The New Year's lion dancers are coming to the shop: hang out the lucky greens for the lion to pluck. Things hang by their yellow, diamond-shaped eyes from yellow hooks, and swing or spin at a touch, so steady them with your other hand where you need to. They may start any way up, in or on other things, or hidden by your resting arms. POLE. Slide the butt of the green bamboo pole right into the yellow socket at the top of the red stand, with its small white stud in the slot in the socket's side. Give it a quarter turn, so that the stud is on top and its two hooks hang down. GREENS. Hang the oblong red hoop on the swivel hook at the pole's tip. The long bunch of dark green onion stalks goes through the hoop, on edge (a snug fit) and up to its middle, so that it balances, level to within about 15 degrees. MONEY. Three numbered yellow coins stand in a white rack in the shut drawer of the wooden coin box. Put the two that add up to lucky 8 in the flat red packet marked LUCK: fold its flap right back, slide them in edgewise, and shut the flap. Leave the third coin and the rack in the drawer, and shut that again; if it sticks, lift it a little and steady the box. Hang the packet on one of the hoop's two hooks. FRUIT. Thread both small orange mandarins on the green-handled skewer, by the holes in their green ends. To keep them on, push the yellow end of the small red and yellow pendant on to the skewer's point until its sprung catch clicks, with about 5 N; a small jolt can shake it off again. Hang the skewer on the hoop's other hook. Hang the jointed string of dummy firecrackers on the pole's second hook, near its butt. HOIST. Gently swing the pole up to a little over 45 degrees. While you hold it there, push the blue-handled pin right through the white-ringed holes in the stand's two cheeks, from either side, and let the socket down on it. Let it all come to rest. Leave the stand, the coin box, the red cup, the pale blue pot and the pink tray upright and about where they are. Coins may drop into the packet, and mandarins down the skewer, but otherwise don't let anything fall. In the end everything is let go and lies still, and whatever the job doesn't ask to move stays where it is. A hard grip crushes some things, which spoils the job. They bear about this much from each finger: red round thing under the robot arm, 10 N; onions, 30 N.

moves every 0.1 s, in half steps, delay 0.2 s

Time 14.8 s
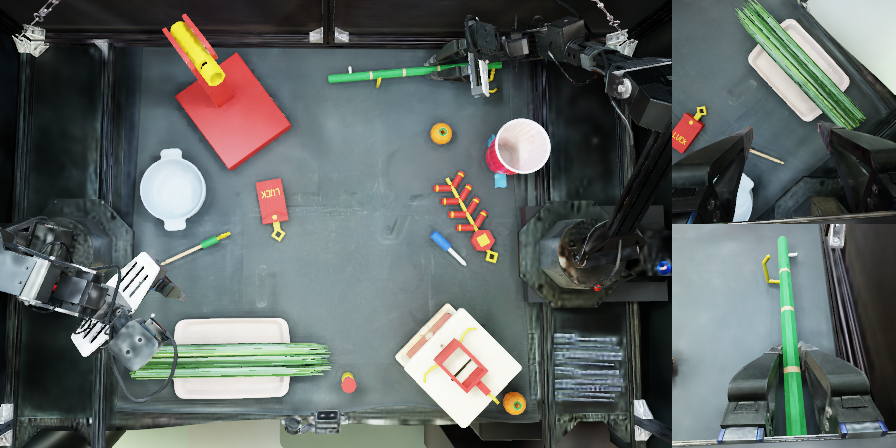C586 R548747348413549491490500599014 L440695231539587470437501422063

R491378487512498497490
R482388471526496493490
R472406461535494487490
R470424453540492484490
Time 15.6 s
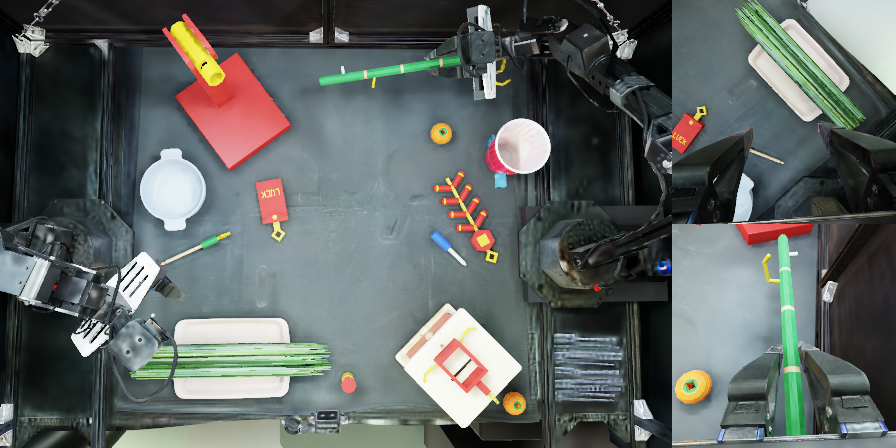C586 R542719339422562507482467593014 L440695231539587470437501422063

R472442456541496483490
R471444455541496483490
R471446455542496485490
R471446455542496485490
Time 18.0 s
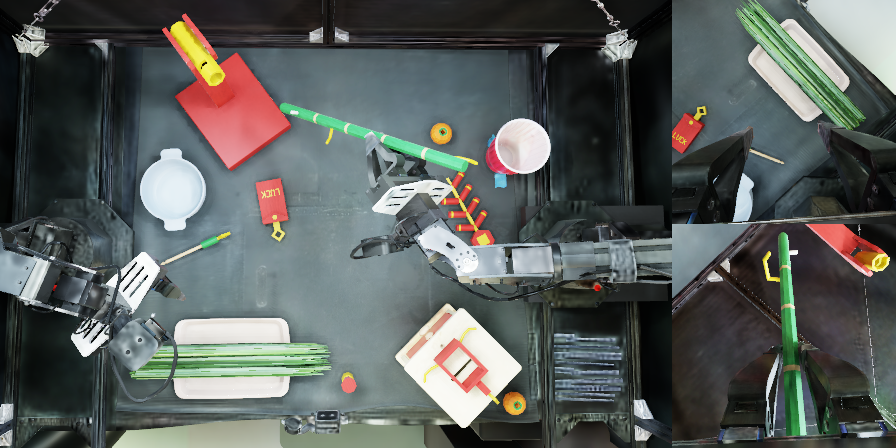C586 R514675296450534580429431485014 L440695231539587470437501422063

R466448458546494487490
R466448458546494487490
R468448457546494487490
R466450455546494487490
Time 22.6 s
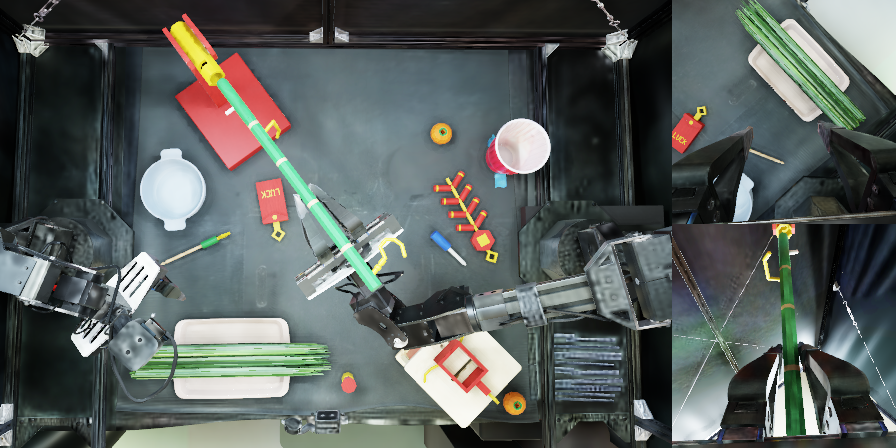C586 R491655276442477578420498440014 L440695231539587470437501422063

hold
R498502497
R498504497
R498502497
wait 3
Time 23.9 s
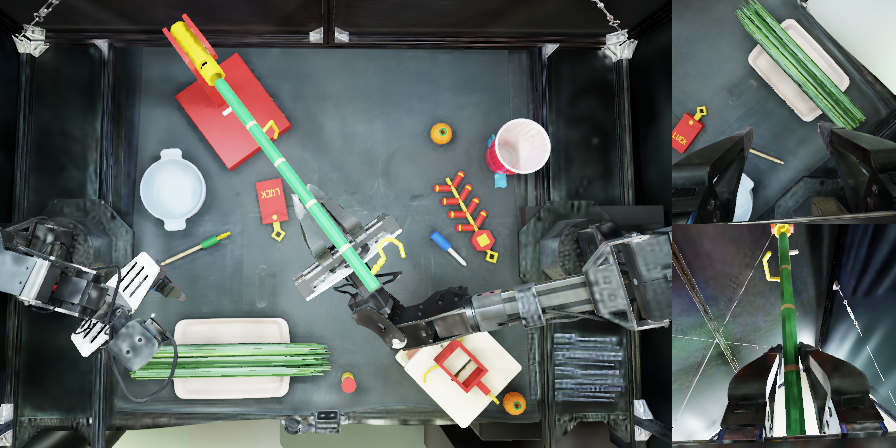C586 R491654275443477578420497440014 L440695231539587470437501422063

hold
R496502505
R490504511499500498490
R485506521
R482508528
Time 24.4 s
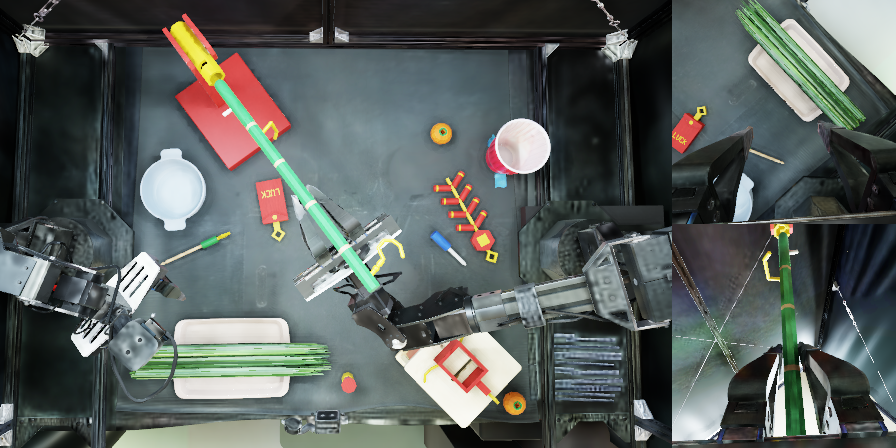C586 R490655275442477578420497440014 L440695231539587470437501422063

R477510538
R473512543
R470518557
R472524570496504498490
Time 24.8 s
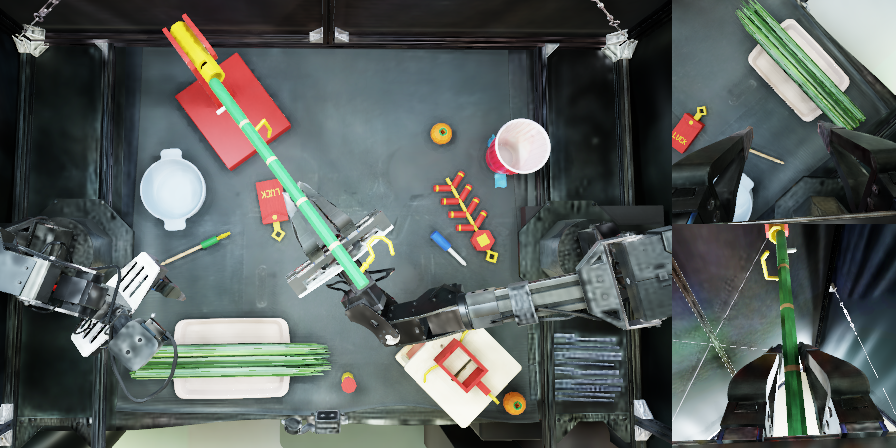C586 R487654275440476577421498438014 L440695231539587470437501422063

R480530580495508496490
R487532587495512496490
R491532589493512497490
R493530593493514497490
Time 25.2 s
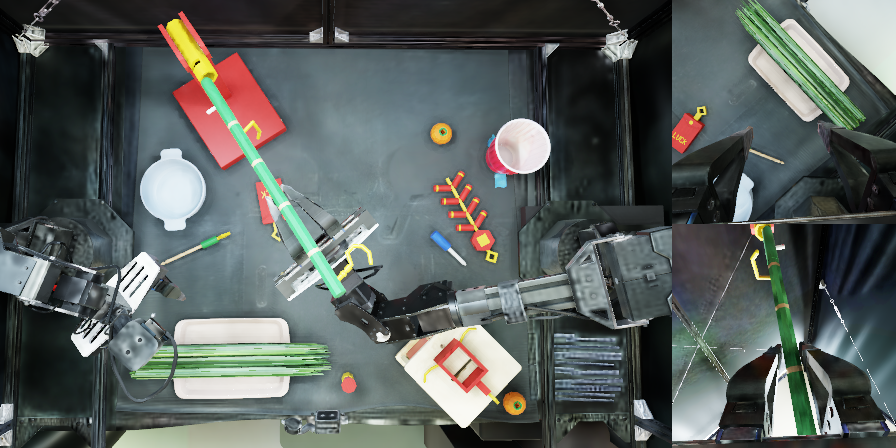C586 R482654275437474573424499435015 L440695231539587470437501422063

R497532595493516497490
R496532598495516496490
R499532598493516497490
R500532600492516495490
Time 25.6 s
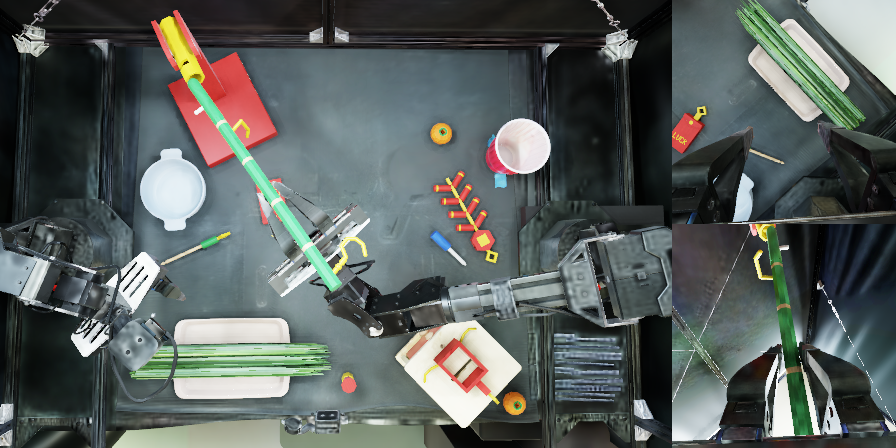C586 R480655276437474573425498434015 L440695231539587470437501422063

R503530598492518495490
R506530591492518495490
R507528586495516496490
R509528584495516496490
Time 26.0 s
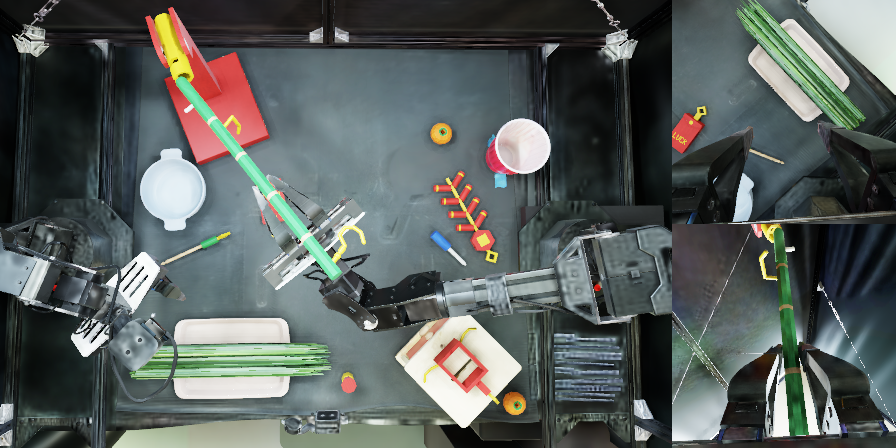C586 R478655278437474573425498434014 L440695231539587470437501422063

R511528583495516496490
R511528583494516494490
R511528583494516494490
R511528583494516494490
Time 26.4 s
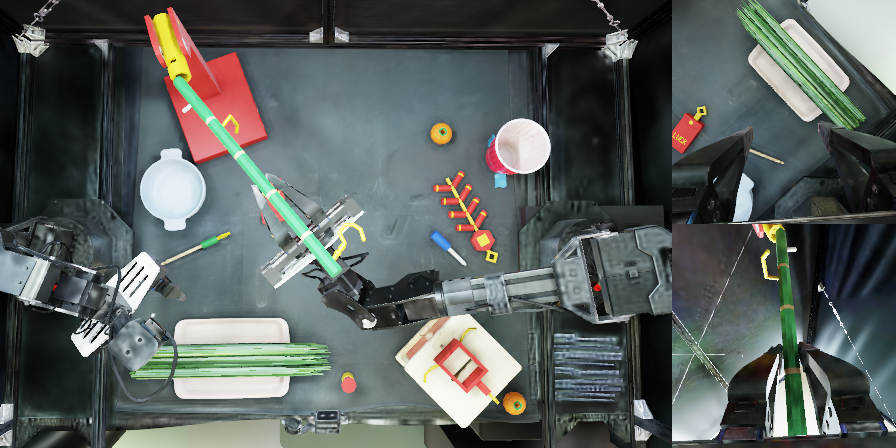C586 R478656279437474573425497434014 L440695231539587470437501422063

R511528583494516494490
R511528583494516494490
R511528583494516494490
R510528582494516494490
R510528582494516494490
R510528582493516497490
R510528582493516497490
R511526581494516494490
R500500500500500500490
hold
R500502507
R500504507
R500504507
R500504507
R500504507
R500504507
R500504507
R508500497
R516496488
R521492477
R527488468
R528482466
R528480466
R524478470
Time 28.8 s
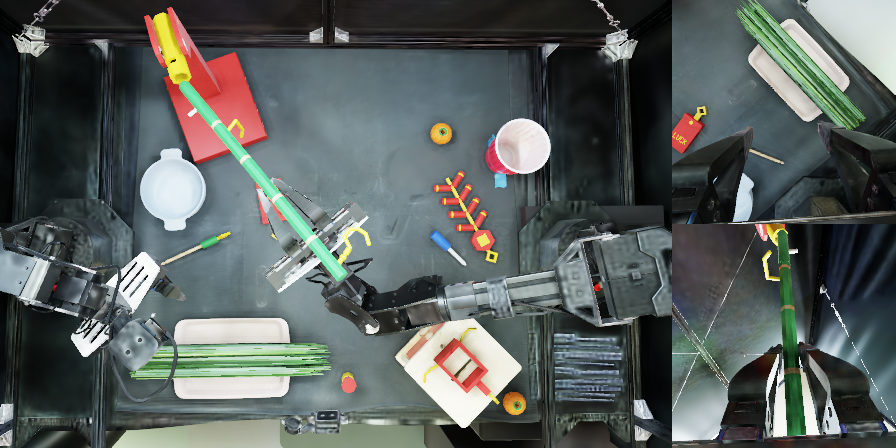C586 R481656276438476574424498435014 L440695230539587470437501422063

R518484479
R517484482
R519484481
R521484477
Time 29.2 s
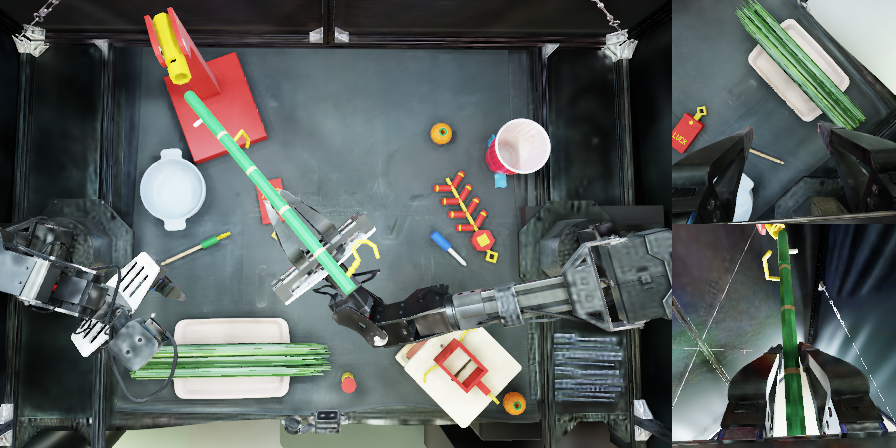C586 R482655274438476574424497435014 L440695230539587470437501422063

R520482475
R518484479
R514486484
R511488491
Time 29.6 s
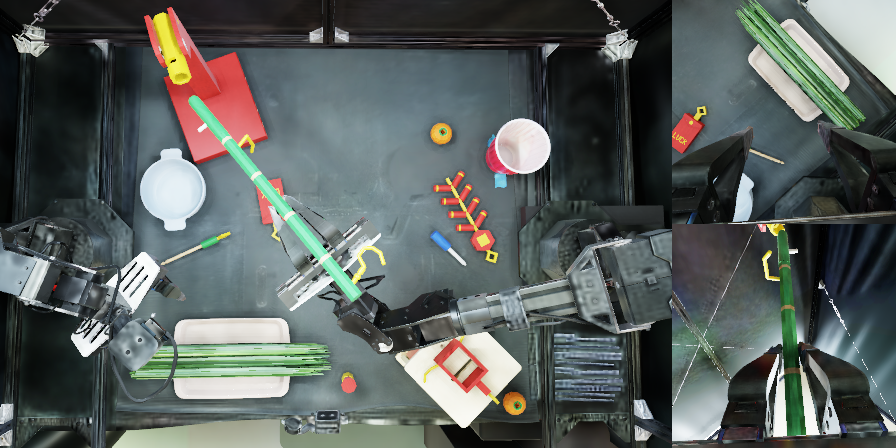C586 R484654271438476574424497435014 L440695230539587470437501422063

R511488491
R511488491
R511488491
R506492491
R503494493
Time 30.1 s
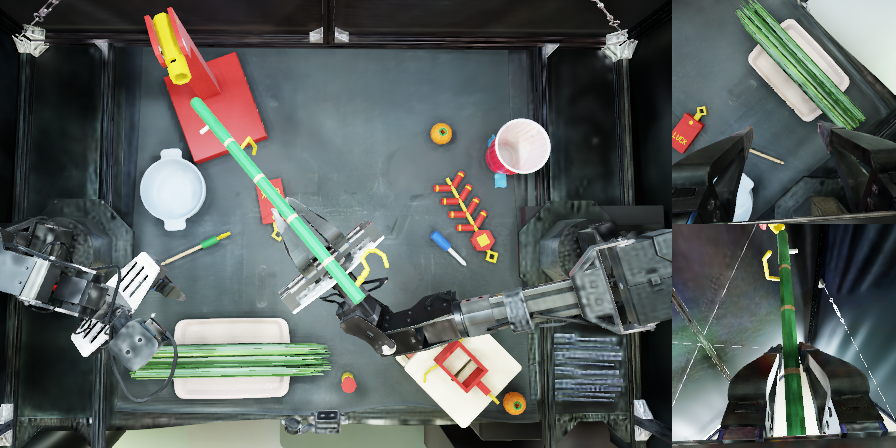C586 R485653271438475574424497435014 L440695230539587470437501422063

hold
hold
hold
hold
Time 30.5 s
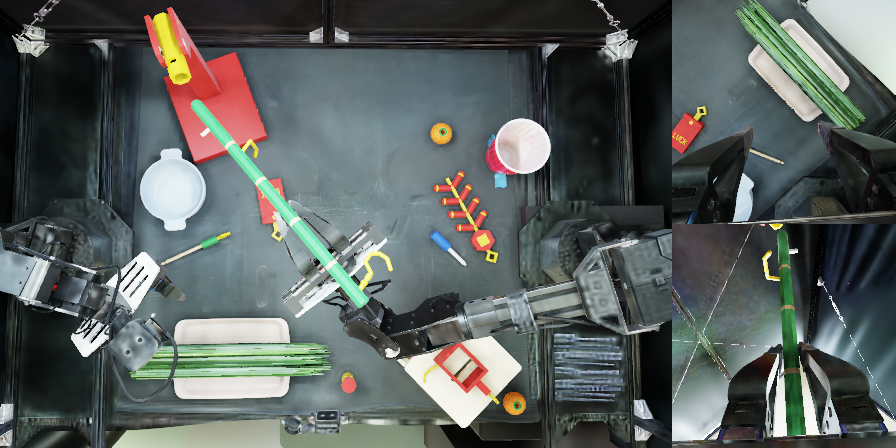C586 R485653270437475574424498435014 L440695230539587470437501422063

R490500499500506500490
R480502499502510499490
R468508499499514498490
R463510495499514498490
R465508497500514500490
R465508497500516500490
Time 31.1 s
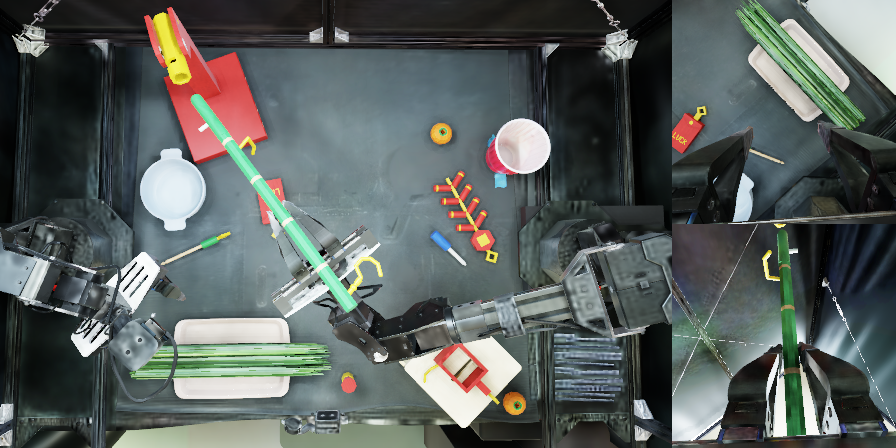C586 R482652270443475578420499440014 L440695230539587470437501422063

R465508497497516499490
R465506497497514499490
R466506495498514501490
R466508495500514500490
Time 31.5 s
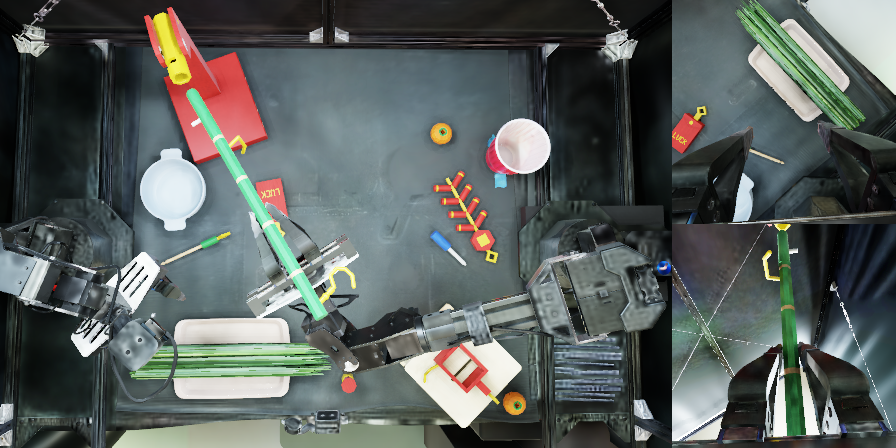C586 R476653269451475583414500449014 L440695230539587470437501422063

R467510497500516500490
R467506497498514501490
R466506498498514501490
R466506498498514501490
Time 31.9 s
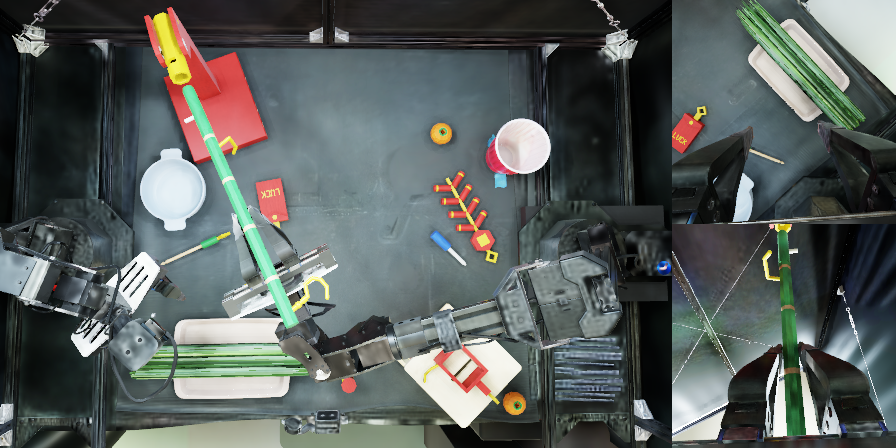C586 R472654269457475587410501456014 L440695230539587470437501422063

R478504500498510501490
R481504500498508501490
R479504501498508501490
R479504501498510501490
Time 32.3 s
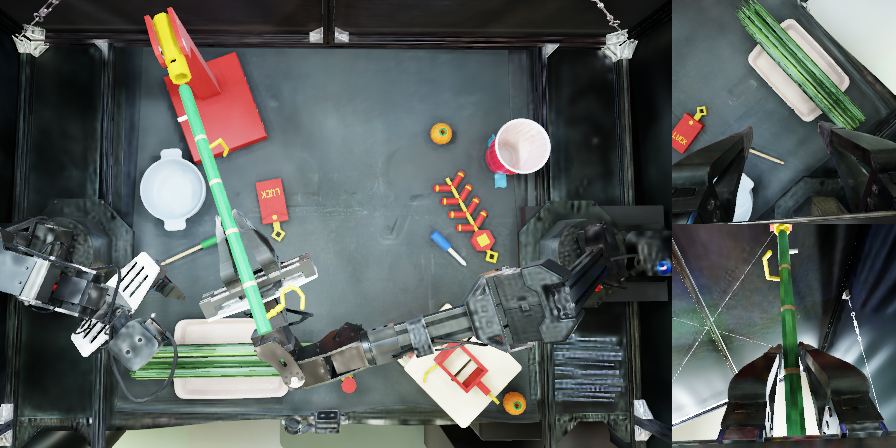C586 R468654268463475589407502462014 L440695230539587470437501422063

R485502502498506501490
R486502504498506501490
R484502505498506501490
R482502502498508501490
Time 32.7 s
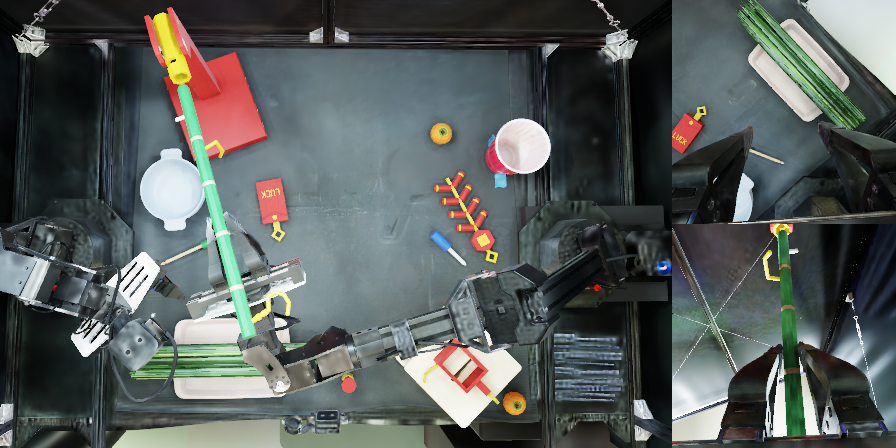C586 R465655267467475591406503467014 L440695230539587470437501422063

R484500505499506503490
R490502506
R495498508
R498496508
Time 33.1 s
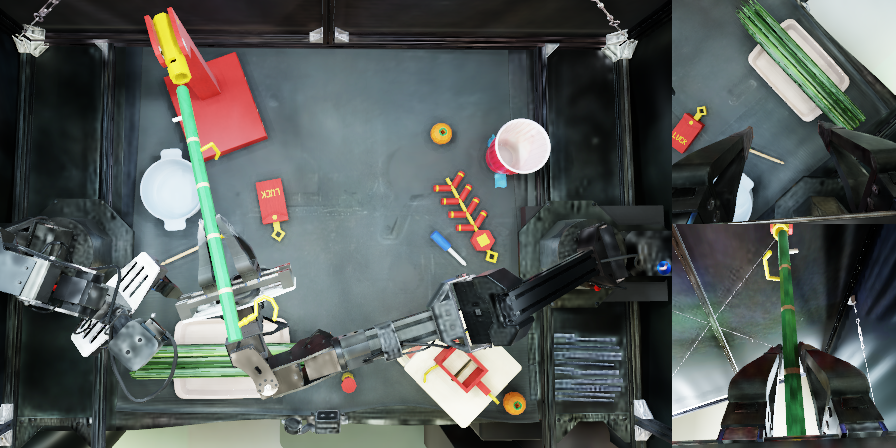C586 R463656266470475592405503470014 L440695230539587470437501422063

R498496508
R498498508
R498498508
R498498508
R497500507
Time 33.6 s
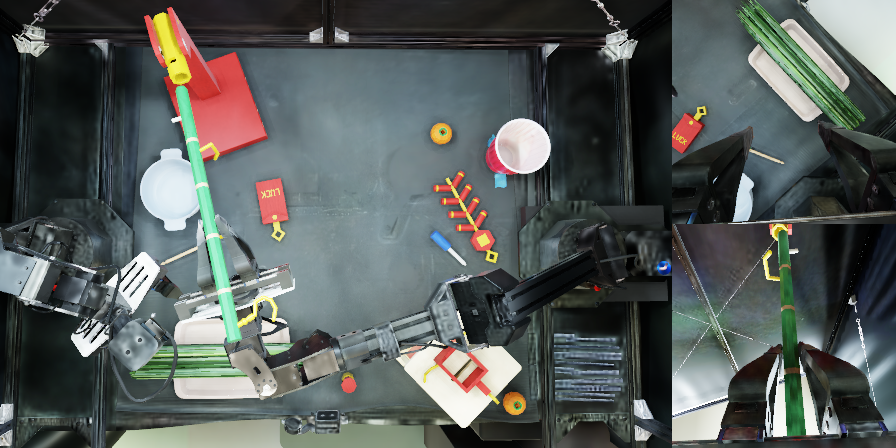C586 R463655267471475592405502470014 L440695230539587470437501422063

hold
hold
hold
hold
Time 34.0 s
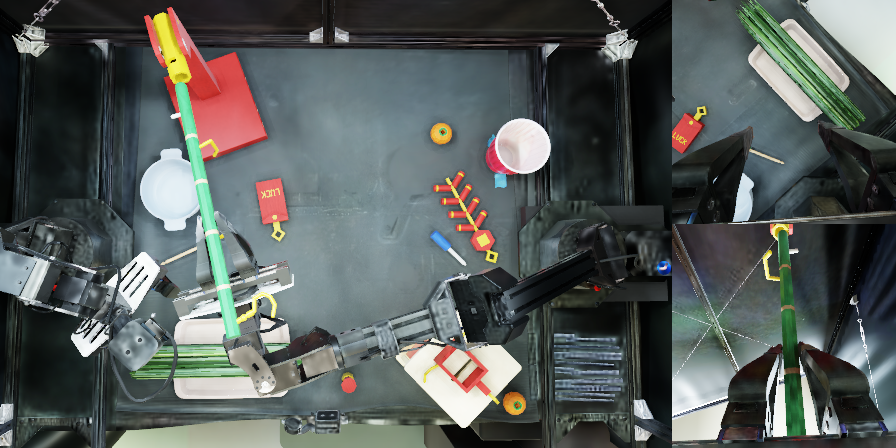C586 R462655268471475592405502470014 L440695230539587470437501422063

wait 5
R498500508
R496504517
R496504527
R493510530
R490510540
R487514554497502499490
R485516569
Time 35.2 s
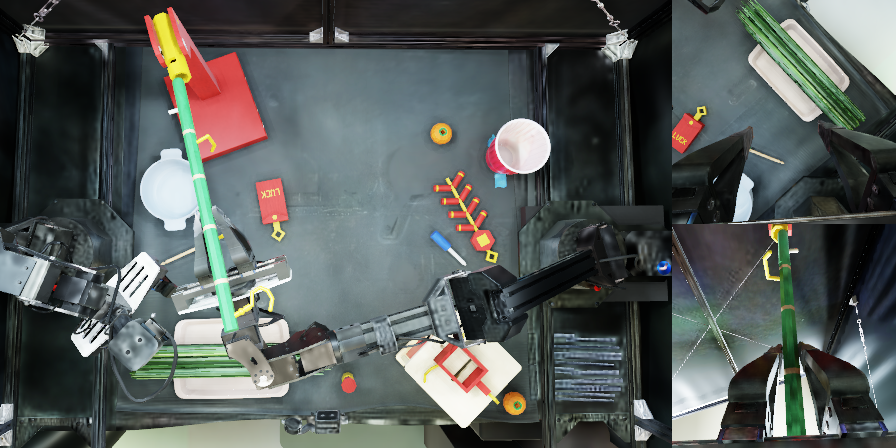C586 R461656269470474592405502469014 L440695230539587470437501422063

R485522581497504499490
R487524584496506498490
R488530593496508498490
R490532599495510496490
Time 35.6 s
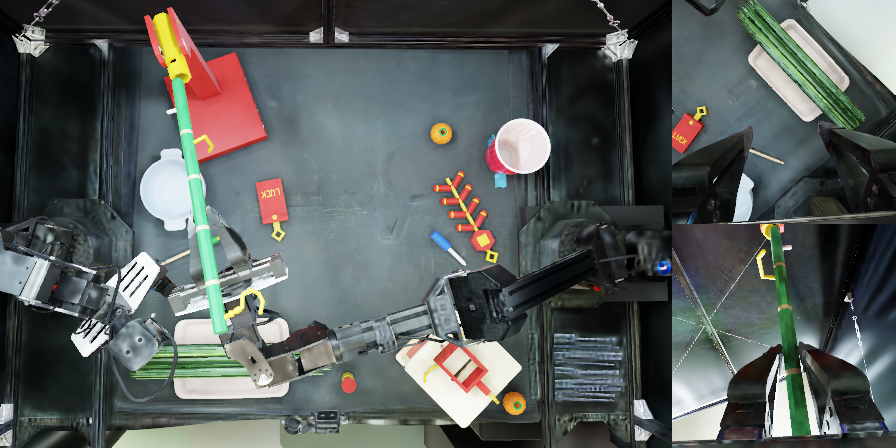C586 R459655269467473590406502466014 L440695230539587470437501422063

R491534605493512497490
R494536609493512497490
R495536615493514497490
R495536622493514497490
